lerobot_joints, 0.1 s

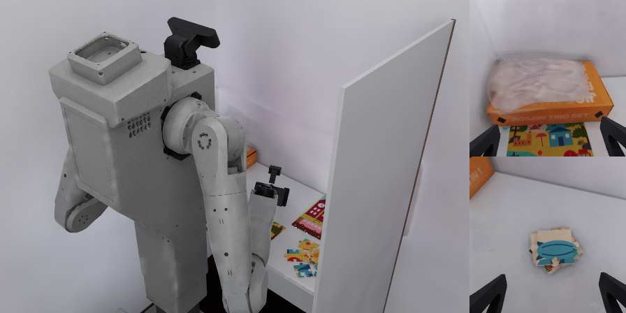R joints 22 -26 20 121 -23 -34 -9, 426 -109 84, 75 34 -56, 37 -93 -6, 80. L joints -32 4 3 -127 3 26 0, 441 246 153, 93 0 -35, -1 -100 -2, 89. Camera -856 -979 1307, 64 52 -56, 64 -77 0
{"right_j1.pos": 21.8, "right_j2.pos": -26.5, "right_j3.pos": 20.2, "right_j4.pos": 120.9, "right_j5.pos": -23.3, "right_j6.pos": -33.7, "right_j7.pos": -9.1, "right_grip.pos": 89, "left_j1.pos": -32.0, "left_j2.pos": 4.1, "left_j3.pos": 2.9, "left_j4.pos": -126.7, "left_j5.pos": 3.4, "left_j6.pos": 25.6, "left_j7.pos": 0.2, "left_grip.pos": 99}

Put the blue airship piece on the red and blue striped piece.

{"done": true}
